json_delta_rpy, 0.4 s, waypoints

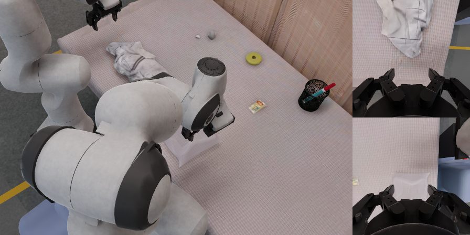R 285 -123 164, 0 0 -100, -99 15 0, 85. L 357 528 123, -1 9 -100, -100 5 1, 85. Camera -123 -450 1106, 35 38 -86, 75 -67 0

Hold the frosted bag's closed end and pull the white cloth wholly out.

{"done": true}
